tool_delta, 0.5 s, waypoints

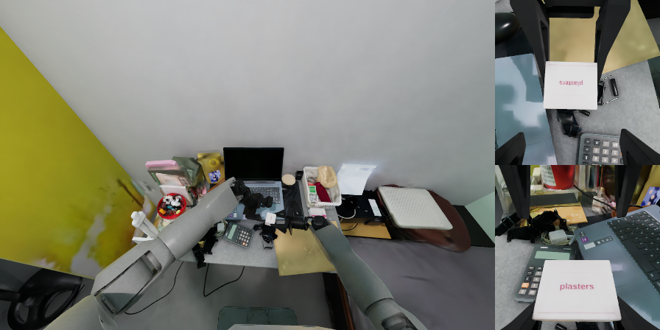R 125 824 349, -92 30 25, 26 0 97, 50. L 63 775 363, 54 83 -13, -25 1 -97, 71. Base. Camera 994, 0 76 65, 100 0 0

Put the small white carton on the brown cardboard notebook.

R500500500500500500497 L499498529499500501501 B500500500
